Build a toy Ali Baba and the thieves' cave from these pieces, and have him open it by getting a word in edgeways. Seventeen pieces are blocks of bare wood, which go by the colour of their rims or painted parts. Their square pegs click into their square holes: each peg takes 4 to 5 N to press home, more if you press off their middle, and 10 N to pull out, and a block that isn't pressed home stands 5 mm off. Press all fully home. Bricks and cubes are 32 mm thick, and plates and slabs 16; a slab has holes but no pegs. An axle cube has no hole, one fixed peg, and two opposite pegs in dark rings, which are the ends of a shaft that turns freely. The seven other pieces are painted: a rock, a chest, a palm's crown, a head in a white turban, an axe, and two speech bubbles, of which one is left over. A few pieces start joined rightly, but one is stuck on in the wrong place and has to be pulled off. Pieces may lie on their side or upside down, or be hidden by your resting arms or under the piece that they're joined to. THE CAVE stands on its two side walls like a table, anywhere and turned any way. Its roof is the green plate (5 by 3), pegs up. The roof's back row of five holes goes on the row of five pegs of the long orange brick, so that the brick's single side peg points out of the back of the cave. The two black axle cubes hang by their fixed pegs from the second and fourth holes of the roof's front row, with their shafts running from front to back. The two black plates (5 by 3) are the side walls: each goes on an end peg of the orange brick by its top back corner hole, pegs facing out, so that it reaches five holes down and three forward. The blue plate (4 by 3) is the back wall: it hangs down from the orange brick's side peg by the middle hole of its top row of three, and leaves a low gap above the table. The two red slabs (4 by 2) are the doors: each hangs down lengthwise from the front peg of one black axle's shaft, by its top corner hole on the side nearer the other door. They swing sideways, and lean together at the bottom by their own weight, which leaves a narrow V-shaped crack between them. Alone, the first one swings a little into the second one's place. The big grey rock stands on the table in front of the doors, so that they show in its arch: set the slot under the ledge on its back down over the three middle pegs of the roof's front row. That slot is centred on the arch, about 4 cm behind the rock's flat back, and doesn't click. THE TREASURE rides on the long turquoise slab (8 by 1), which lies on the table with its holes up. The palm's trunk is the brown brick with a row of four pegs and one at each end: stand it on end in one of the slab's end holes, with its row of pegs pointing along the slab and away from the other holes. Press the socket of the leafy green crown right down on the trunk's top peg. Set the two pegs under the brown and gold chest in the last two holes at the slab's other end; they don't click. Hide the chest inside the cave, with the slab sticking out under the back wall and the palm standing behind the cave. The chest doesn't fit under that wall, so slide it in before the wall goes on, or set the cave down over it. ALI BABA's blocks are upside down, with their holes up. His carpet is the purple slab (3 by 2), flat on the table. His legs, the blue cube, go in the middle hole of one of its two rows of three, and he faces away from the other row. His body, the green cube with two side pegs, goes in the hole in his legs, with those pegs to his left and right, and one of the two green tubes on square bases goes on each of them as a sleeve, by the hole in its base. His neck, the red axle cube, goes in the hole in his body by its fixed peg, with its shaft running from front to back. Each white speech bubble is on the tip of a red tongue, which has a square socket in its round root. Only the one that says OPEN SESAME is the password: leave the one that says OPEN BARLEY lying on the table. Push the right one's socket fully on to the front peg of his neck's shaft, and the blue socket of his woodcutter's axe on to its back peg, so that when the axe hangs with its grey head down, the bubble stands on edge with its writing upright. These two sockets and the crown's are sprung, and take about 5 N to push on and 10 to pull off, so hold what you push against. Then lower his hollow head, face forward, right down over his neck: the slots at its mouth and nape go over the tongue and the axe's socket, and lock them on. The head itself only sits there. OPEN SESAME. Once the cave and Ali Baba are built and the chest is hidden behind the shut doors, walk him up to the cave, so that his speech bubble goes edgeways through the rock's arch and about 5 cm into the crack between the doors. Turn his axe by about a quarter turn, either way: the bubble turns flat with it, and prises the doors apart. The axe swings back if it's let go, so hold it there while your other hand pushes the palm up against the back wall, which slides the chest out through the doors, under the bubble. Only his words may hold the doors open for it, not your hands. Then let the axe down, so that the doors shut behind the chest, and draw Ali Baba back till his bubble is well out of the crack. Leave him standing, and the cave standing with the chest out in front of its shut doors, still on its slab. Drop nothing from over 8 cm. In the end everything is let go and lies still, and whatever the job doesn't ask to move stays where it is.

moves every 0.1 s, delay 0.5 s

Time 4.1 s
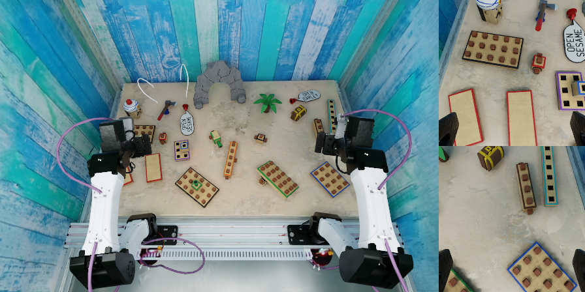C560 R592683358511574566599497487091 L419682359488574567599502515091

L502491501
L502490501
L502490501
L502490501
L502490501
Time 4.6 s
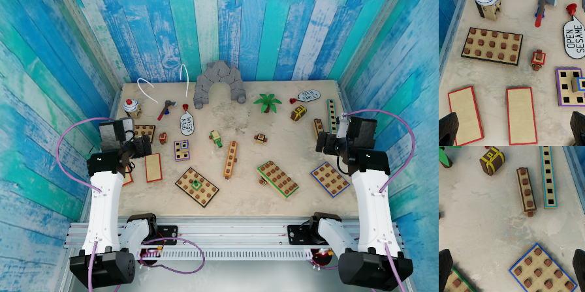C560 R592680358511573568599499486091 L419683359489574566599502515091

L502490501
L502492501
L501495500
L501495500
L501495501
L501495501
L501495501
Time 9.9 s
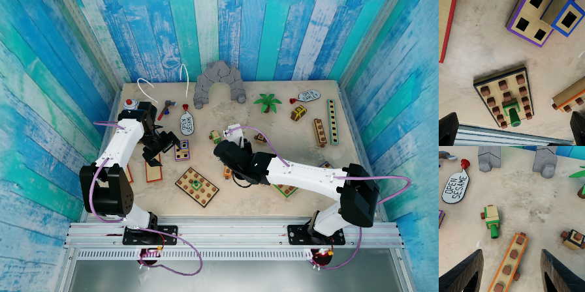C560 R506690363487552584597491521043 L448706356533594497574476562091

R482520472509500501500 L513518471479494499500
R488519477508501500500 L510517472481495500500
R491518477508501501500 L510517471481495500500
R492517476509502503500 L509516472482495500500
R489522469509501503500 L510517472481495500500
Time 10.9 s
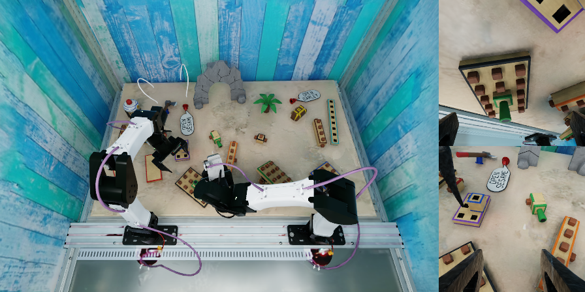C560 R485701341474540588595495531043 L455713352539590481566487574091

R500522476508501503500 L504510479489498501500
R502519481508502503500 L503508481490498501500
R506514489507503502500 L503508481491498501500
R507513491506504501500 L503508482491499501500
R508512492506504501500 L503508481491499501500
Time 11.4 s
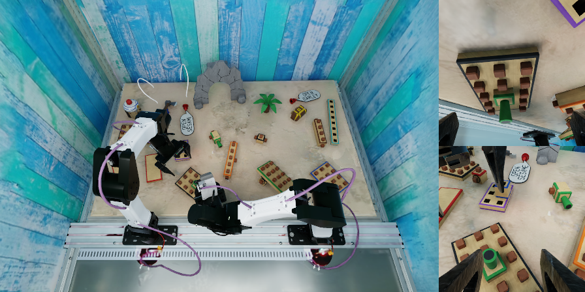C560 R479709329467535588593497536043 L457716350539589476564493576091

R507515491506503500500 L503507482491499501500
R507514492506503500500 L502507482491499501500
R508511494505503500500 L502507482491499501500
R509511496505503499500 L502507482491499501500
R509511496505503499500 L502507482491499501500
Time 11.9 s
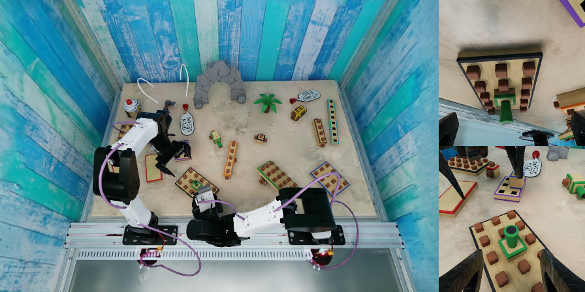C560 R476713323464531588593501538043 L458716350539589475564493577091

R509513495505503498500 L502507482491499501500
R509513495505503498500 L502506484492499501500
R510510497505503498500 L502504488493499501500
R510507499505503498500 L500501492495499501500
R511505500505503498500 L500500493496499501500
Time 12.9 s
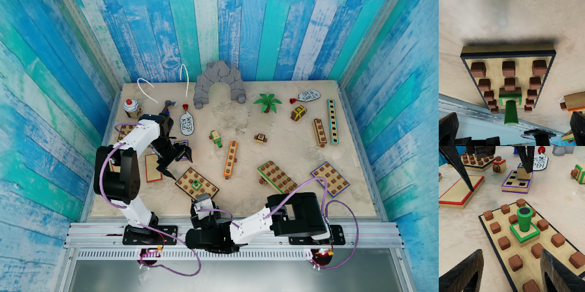C560 R474718319462529588592504539043 L458718347539587471563497578091

R512507500505503496500 L499500494497500501500
R512507500505503496500 L499500494
R513507500505503496500 L499500494497500501500
R513507500505503496500 L499500494
R511507500505503496500 L499500494
R510506500504502496500 L499500494
R509506500504502496500 L499500495
R509505500504502497500 L499500495
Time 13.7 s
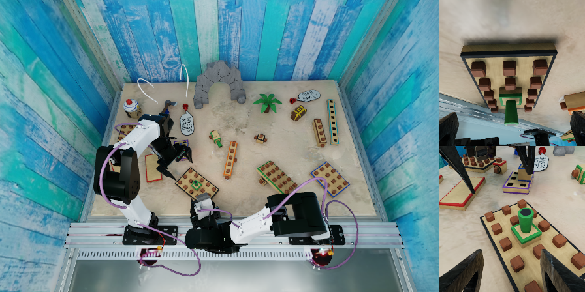C560 R474717319462528588592504538043 L458718347539587471563498578091

R509505500504502497500 L499500497
R509505500503502496500 L499500497
R509506500503501496500 L499500498
R509506500503501496500 L499500498
R509506499503501496500 L499500498
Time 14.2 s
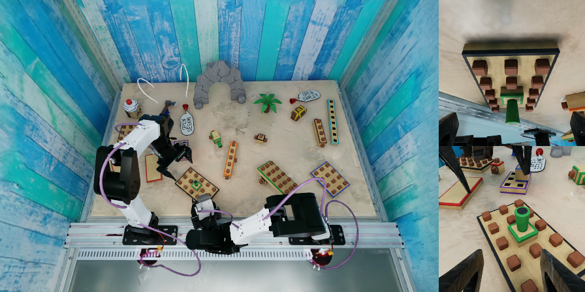C560 R474718319463527589593504538043 L458718346539587470563499578091

R509506500503502496500 L499500498
R509506500503501496500 L499500498
R509506500503501496500
R509506499503501496500
R509506499503501495500
R509506500503501495500
R509506500503501495500
R509505500503501495500
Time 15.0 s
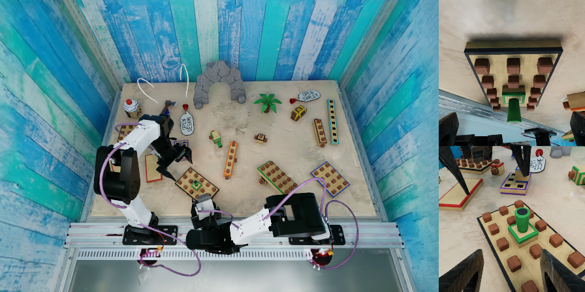C560 R474718319463527589593504538043 L458718345539587469563499578091

R509505499503501495500
R509505500503501495500
R509505500503501495500
R509506500503501495500
R509506499503501495500
R509506500503502495500
R509506500503501495500
R509505500503501495500
R509505499503501495500
R509506500503501495500
R509506500503501495500
R509505500503501495500
R509506499503501495500
R509506500503501495500
R509506500503501495500
R509505499503501495500
R509505500503501496500
R509505500503501495500
R509506500503502495500
R509505499503501496500
R509505499503501495500
R509505500503501495500
R509505500503502495500
R509505500503501495500
R509506500503501495500
R509505499503501496500
R509505499503501496500
R509505500503501496500
R509505500503501496500
R509505500503501496500
R509505500503502496500
R509505500503502496500
R507504499503501496500
R507505499503501496500
R507505500503501496500
R507505500503501496500
R507505500503501496500
R507504500503501496500
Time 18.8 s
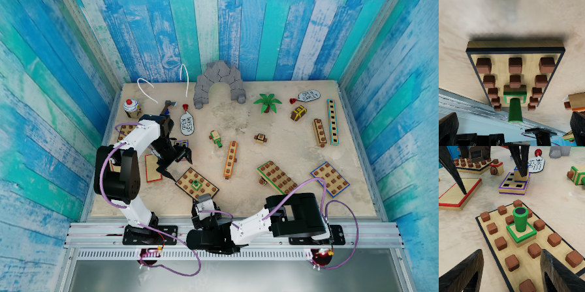C560 R475718319463526589593504537043 L458718345539587469563500578091

R507504500503501496500
R506504500503501496500
R506504500503501496500
R506504500503501496500
R506504500503501496500
R506504500503501496500
R506504500502501497500
R504502500
R502501500
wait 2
L504507498
L507513496
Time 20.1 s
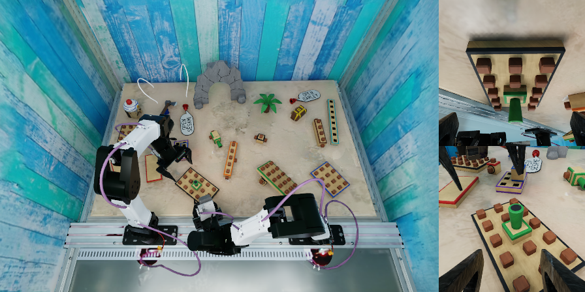C560 R476719319464526590593501537043 L458718345539587469563500578091

L507513496
L509514500
L509514504504498499500
L509514504503498498500
L509512504503498498500
L509510506504498498500
L510510505504499498500
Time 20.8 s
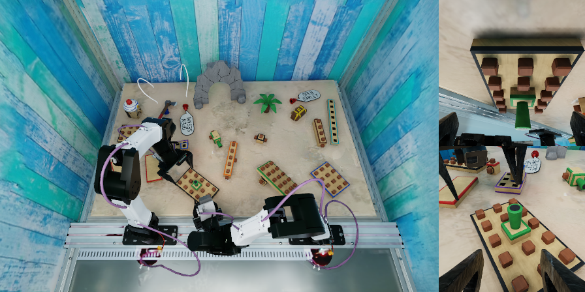C560 R476719319465525590593500536043 L459721342537586466564503577091

L509508505503499498500
L509508505503498498500
L508508505503498497500
L507506504503498497500
L507504505503498497500
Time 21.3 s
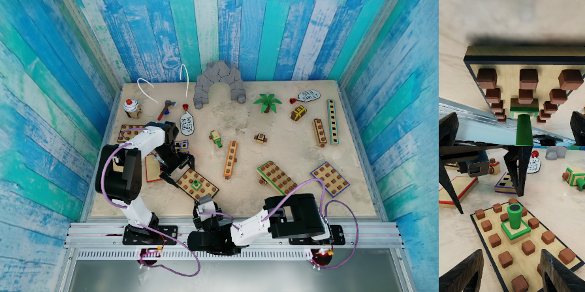C560 R476719319465525590593500536043 L460725341537586466564503577091

L507502506503499497500
L507501506502499497500
L507501505502499497500
L507500505502499497500
L507500506503499497500
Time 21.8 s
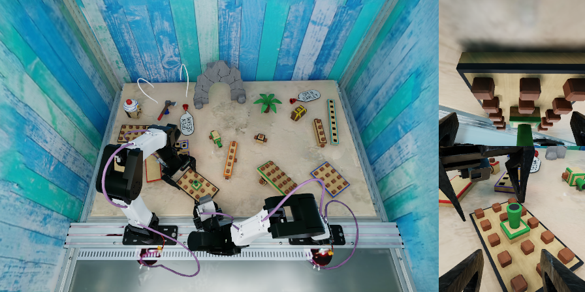C560 R477719319465526590593500536043 L461727340537587466564503577091

L507500506503499497500
L507500506503499497500
L507500506503499497500
L506500505502498497500
L506499505502498497500
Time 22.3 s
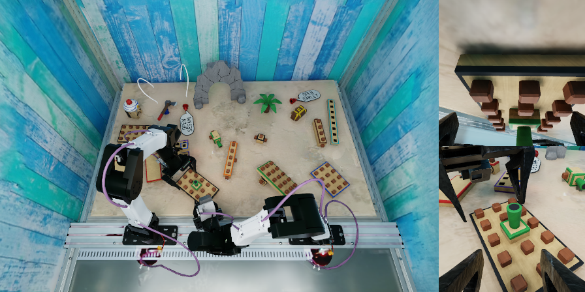C560 R477719319465526590593500536043 L461728340537587466564503577091

L505499503
L504499502
L504498501
L504498501
L504498501
L504498501
L504498501
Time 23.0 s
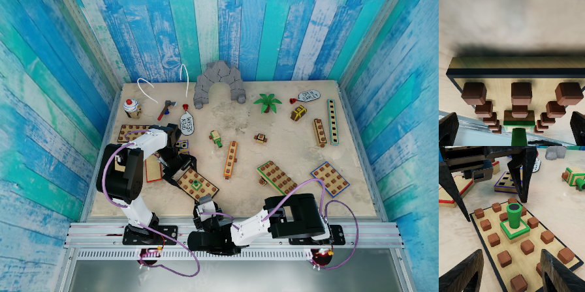C560 R477719319465526590593500536043 L462728341537587468563501577091

L504498501
L503499500
L502499500
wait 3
L501501500
L502502499
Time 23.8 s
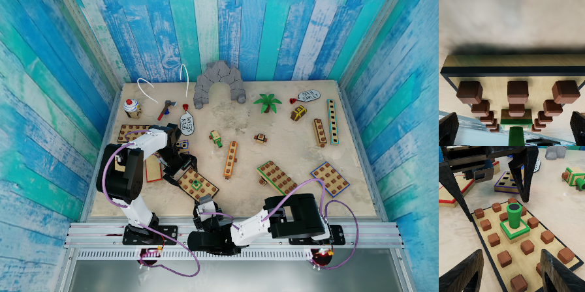C560 R477719319465526590593500536043 L463728341539587468563500578091

L503504499
L503504499
L503505499
L503505499
L503505499
L504505500
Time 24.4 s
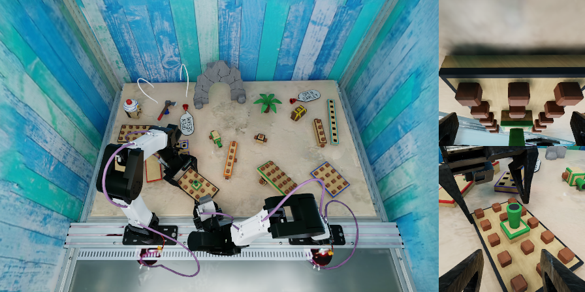C560 R477719319465526590593500536043 L463729341539586468562500578091

L503504501
L502502501
hold
hold
hold
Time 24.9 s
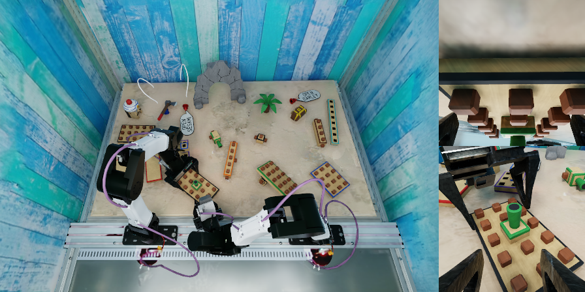C560 R477719319465526590593500536043 L464731340539586469563500578091

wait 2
L500501499499501500460
L500501499499501500460
L499501499499501501460
L499501499499500501460
L499501499499501501460
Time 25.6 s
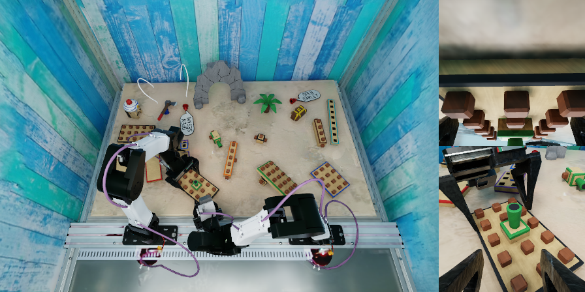C560 R477719319465526590593500536043 L465731340539587469562499578091

L499501499
L499501499
L499502499
hold
hold
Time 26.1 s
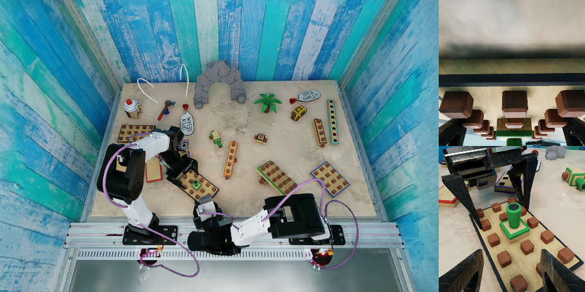C560 R477719319465526590593500536043 L465731340540587469562499578077

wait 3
R497502508
R495504515501500499500
R493506522
R490506526
R488504526
R486503523499497501500
R485501518499496502500
R484500517499496502500
R485499515499496502500
R485498514498497502500
R484496513498497503500
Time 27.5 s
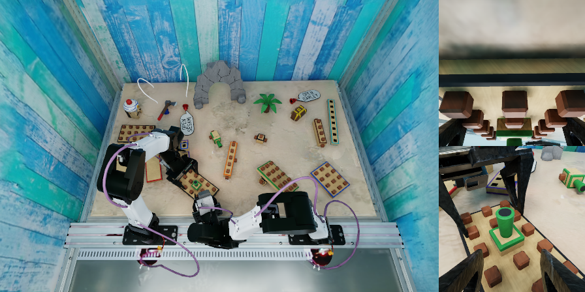C560 R476722326468524591594497534043 L465731340540587469562499578077

R483495512499497504500
R483495511499496504500
R484495511499496504500
R484494511499497504500
R484493511499497504500
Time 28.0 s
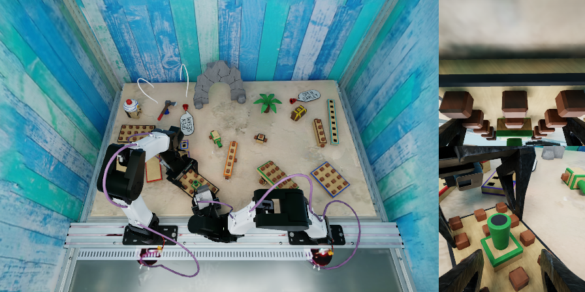C560 R475725332468525591594495534043 L465731340540587469562499578077

R485493508499497504500
R486493506499497504500
R487493505499497504500
R487493505499497504500
R487492505499497504500
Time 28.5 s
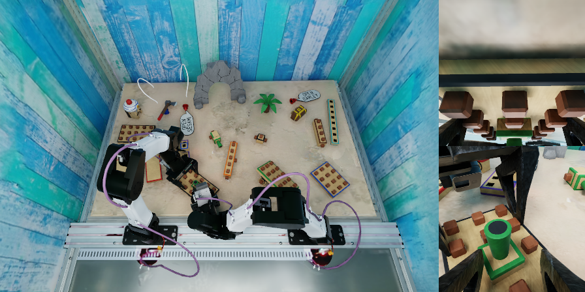C560 R474726334468525591594495534043 L465731340540587469562499578077

R487492505499497504500
R487492505499497504500
R487492505499497504500
R487492505499497504500
R489494504499498503500
R493496502
R497499500
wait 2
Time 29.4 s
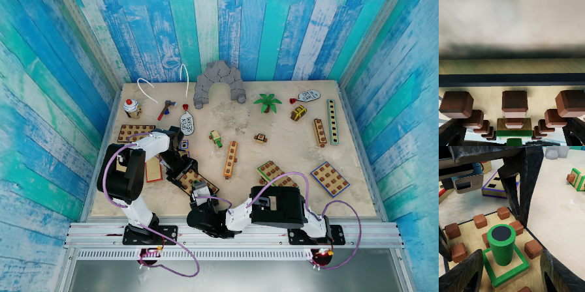C560 R472725335466525591593497535043 L465731340540587469562499578077

R499501500500499500460
R500500500500499500460
R500500501500500500480
R499501500500499500484
R499501500500499500484
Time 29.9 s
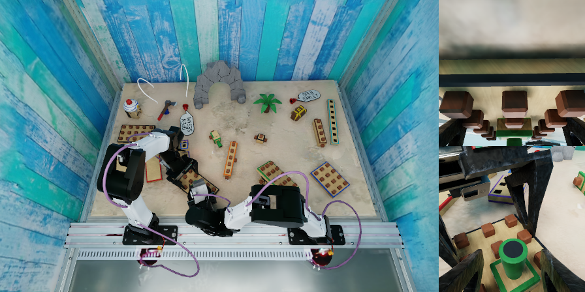C560 R470724336465525590593499536043 L465731340540587469562499578077

R499501500500499500484
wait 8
L497505500500501502490
L495508501501501504490
R498495501500500503490 L493512501501502505490
R497490501500500505490 L490515502501502507490
R496484502501501507490 L488518503502502508490
R495479502502502509490 L487521503502502509490
R495474503502502511490 L484524504503503511490
R494469504502503513490 L482527504503503512490
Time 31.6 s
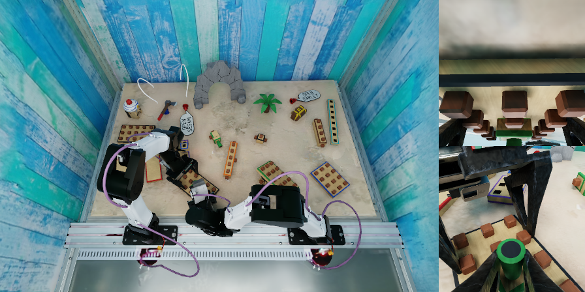C560 R470724336465525591593498536017 L465731340540587469562499578077

R493463504503504516490 L479530504503503514490
R493458505503504518490 L477533504504504516490
R493453505504505520490 L477533504504504515490
R492447506504506522490 L478532505504504515490
R492448506504506522490 L478531507505504515490
R492443506504506524490 L478531507505504515490
R492440507505507525490 L478530507505504515490
R492437507505507526490 L478530507505504515490
R492437507505507527490 L478530506505504515490
R492434507505508528490 L478531506505504515490
R492431507505508529490 L478531506505504515490
R492428508505509530490 L478531507505504515490
R492428508505509530490 L478530507505504515490
R492428508505509530490 L478530507505504515490
R492429508505509530490 L478530506505504515490
R492429507505509530490 L478531506505504515490
R492429507505508530490 L478531506505504515490
R492429507505508530490 L478531506505504515490
R492429507505509530490 L478530507505504515490
R492429508505509530490 L478530507505504515490
R492429507505509530490 L478530507505504515490
R492429507505509530490 L478531506505504515490
R492429507505508530490 L478530506505504515490
R493429508505509530490 L478530506505504515490
R492429507505508530490 L478530507505504515490
R500500500500500500490 L500500500500500500490
hold
R500498500 L499502499
R500497500 L498503500
R499498500 L498504499
L498504499
R499499500499500502490 L498504499
L497504499
L497504499
L497505499
L497504499
L497504498
L497504499
L497505499
L497504499
L498504499
R503496501501502501490 L495508500500501504490
R507493502503504500490 L492512501501501505490
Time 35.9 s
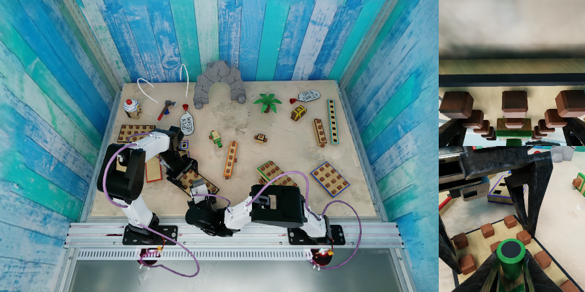C560 R470724336465525590593498536017 L465731340540587469562499578077

R508489503504506501490 L489516502502502507490
R509485504505507501490 L486521503502502509490
R508480505505508504490 L484523504503502511490
R508475505505508506490 L482526504503503512490
R508474505505508507490 L481526503503503512490
R507470506506509508490 L480528504503503513490
R507467506506509510490 L478530504503503514490
R507466506506510510490 L478531504503503515490
R506463507506510512490 L477531504504503515490
R506460507507511513490 L477531505504503515490
R506460507507511513490 L477531506504503515490
R506458507507511514490 L477531506504503515490
R505456507507511515490 L477531506505503515490
R505455507507511515490 L477530506505503515490
R506454507507511515490 L477530507505503515490
R505455507507511515490 L477531506504503515490
R505455507507511515490 L477531506504503515490
R505455507507511515490 L477531507504503515490
R506455507507511515490 L477530507505503515490
R505455507507511515490 L477530507505503515490
R505455507507511515490 L477530506505503515490
R506455507507511515490 L477531507505503515490
R506455507507511515490 L477531507505503515490
R506455507507511515490 L477531506504503515490
R505455507507511515490 L477531506504503515490
R506455507507511515490 L477531507505503515490
R506456507507511515490 L477530507505503515490
R505456507507511515490 L477530507505503515490
R506475506504507508490 L477531506504504515490
R510512502501503494490 L477531506504504515490
R511534500499501485490 L477530506505504515490
R510536500499500484490 L477530506505504515490
R509537499499499484490 L477530506505504515490
R508537499498498483490 L477531506505504515490
R508538499498498483490 L477530506505504515490
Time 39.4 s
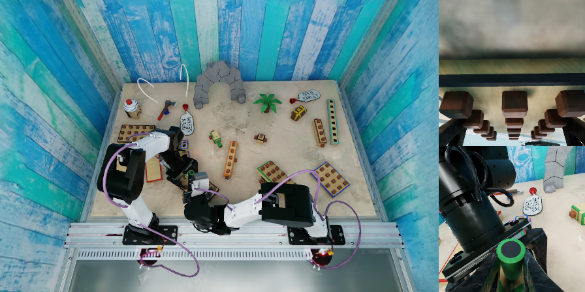C560 R469703338471509595594523527017 L465731340540587469562499578077

R508538499498498483490 L477531506505504515490
R508538499498498483490 L477531506504504515490
R508538499498498483490 L477531506504504515490
R508538499498498483490 L477530506505504515490
R508538499498498483490 L477530506505504515490
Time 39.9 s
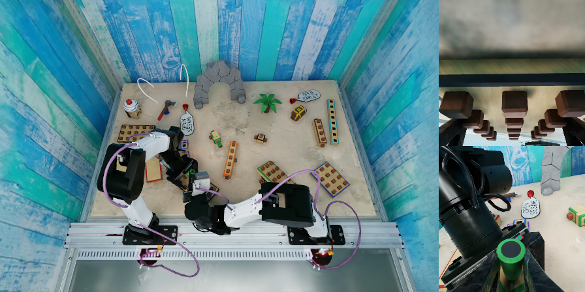C560 R469703338472509596594524525017 L465731340539587469562499578077

R508538499498498483490 L477530506505504515490
R508538498498498483490 L477531506505504515490
R506535498498498484490 L477530507505504515490
R504529498499498487490 L477531506505504515490
R502522498499498490490 L477531506505504515490
R502519498499498491490 L477530506505504515490
R502519498499498491490 L477531506504504515490
R502519498499498491490 L477531506504504515490
R505517491499498491490 L482524505504503512490
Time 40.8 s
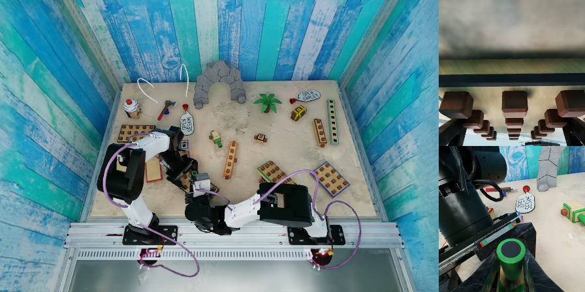C560 R471707338473511596595517525017 L465731340539587469562499578077

R507515485499498491490 L485518503503502509490
R508515486499498491490 L486519502502502509490
R508510483499499493490 L488516501501502508490
R507505482499499495490 L491513500501502506490
R507502482500499496490 L492510500501501505490
R508499483500499497490 L494508500501501504490
R508498487 L494508500501501503490
R507497488 L496506500
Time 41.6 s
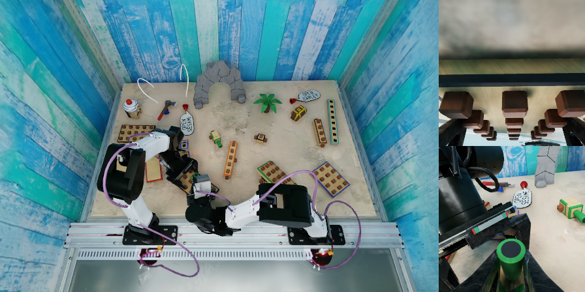C560 R472710337473513595596513525017 L465731340539587469562499578077

R507497487500500497490 L497504500500501502490
R508497485500500497490 L498503499500501501490
R508498487500500496490 L498502499
R507498490500500496490 L498502499
R507500493500500496490 L498502499
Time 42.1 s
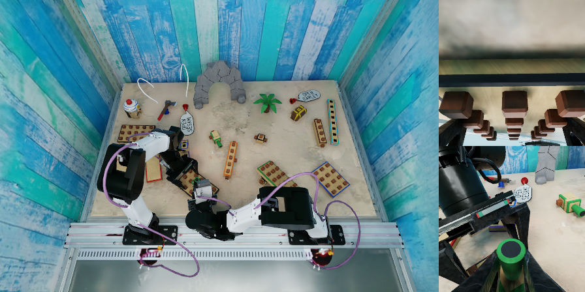C560 R473711333472513595596512526017 L465731340539587469562499578077

R506500493500500497490 L498502499
R505499493501500497490 L498502499
R505499493501500497490 L498502499
R505499493501500497490 L498503499
R504499493500499497490 L498502499
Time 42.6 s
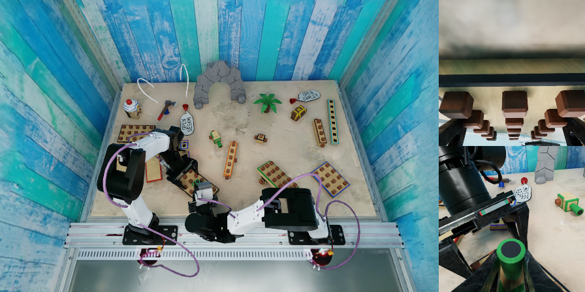C560 R474710331472514595596512526017 L465731340539587469562499578077

R504499493500499497490 L498502499
R504499493500499497490 L498503499
R504499493500499497490 L498503499
R504499493501499497490 L498503499
R504499493501499497490 L498502499
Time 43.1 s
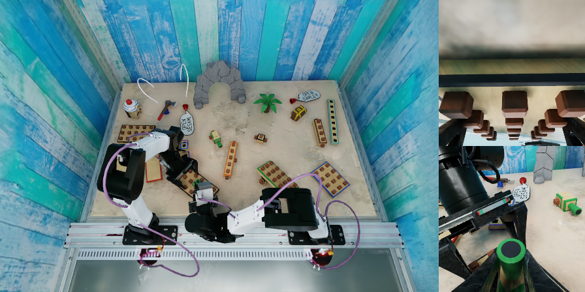C560 R474710331473514595596512525017 L465731340539587469562499578077

R504499493501499497490 L498502499
R503498493 L498503499
R503498493 L498502499
R503498493 L498502499
R503498493 L498502499
R503498493 L498502499
R503498493 L498503499
R503497494 L498502499
R502497497 L498503499
R502498499 L498503499
L498502499
L498502499
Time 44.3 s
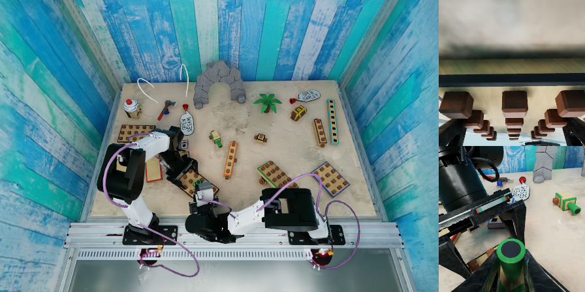C560 R475711330473514595596511526017 L465731340539587469562499578077

L498502499
L498503499500501501514
L498503499500501501514
L498503499500501501513
L497503499
L497503499
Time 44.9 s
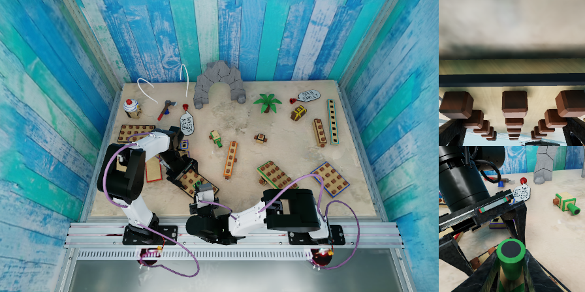C560 R475710330472514595596511526017 L465731340539587469562499578077

L497503499
L497503499
L497503499
L497503499
L497503499
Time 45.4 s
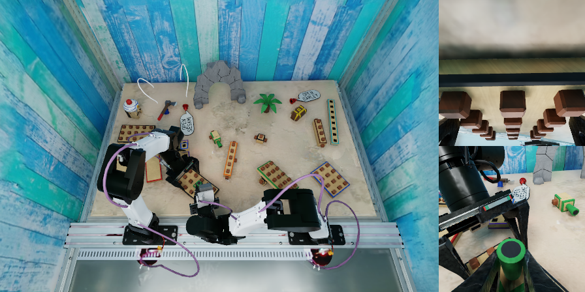C560 R475709330473514595596510526017 L465731341540586469562499578089

R509499506498501500490 L493494502
R518497511497502501490 L490486505
R525496516496503502490 L486477508
R526497519495503504490 L483468511
R522501519495503504490 L483466514501498502500
R517505515494502503490 L484468513500496503500
R507506509495500503490 L486471515500491503500
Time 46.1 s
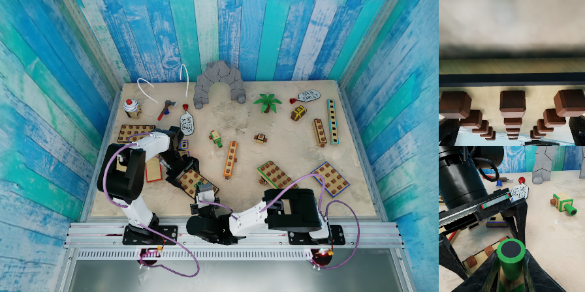C560 R477709330473514595596508526017 L465731340540586469562499578089

R502507506496499503490 L487472520500486503500
R499507505496499502490 L486474526500480503465
R498506505497499502490 L487475531500476503465
R498505505497499503490 L486478534500474503481
R497504505497499503490 L486481535499472502500
